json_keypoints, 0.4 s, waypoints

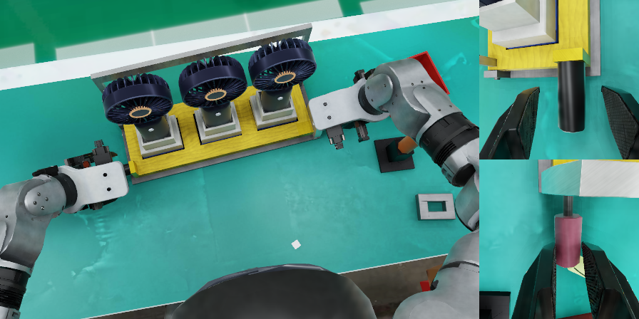R 318 -194 19, 12 20 -97, 98 10 14, 18. L 286 178 31, 34 -49 -81, -94 -7 -35, 48. Camera 98 16 731, 24 -4 -97, -17 -99 0
{"right": {"points": [304.0, -218.6, 135.2, 299.3, -196.0, 15.9, 336.7, -192.0, 21.2]}, "left": {"points": [245.5, 235.9, 127.8, 253.9, 175.1, 19.1, 317.7, 180.0, 42.8]}}

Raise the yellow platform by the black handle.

{"right": {"points": [308.0, -239.2, 161.4, 314.2, -218.1, 43.1, 334.0, -216.7, 46.0]}, "left": {"points": [245.5, 235.4, 128.8, 254.3, 175.4, 19.8, 317.8, 180.0, 43.5]}}
